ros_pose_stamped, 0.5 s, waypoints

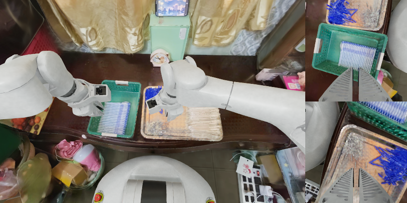R 500 -50 66, 1 0 -100, 92 38 1, 14. L 480 241 152, 16 -2 -99, -97 -17 -15, 15. Camera 241 -4 722, 46 5 -89, 6 -100 -2
right_pose: {position: {x: 0.5002, y: -0.0495, z: 0.0656}, orientation: {x: 0.556, y: 0.831, z: 0.002, w: 0.004}}
right_gripper: {position: 0.0143}
left_pose: {position: {x: 0.4799, y: 0.2411, z: 0.1523}, orientation: {x: -0.762, y: 0.643, z: -0.066, w: 0.043}}
left_gripper: {position: 0.0148}

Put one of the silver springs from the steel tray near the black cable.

right_pose: {position: {x: 0.4971, y: -0.0477, z: 0.0608}, orientation: {x: 0.555, y: 0.832, z: 0.000, w: 0.001}}
right_gripper: {position: 0.0138}
left_pose: {position: {x: 0.4820, y: 0.2393, z: 0.1533}, orientation: {x: -0.761, y: 0.644, z: -0.067, w: 0.044}}
left_gripper: {position: 0.0144}
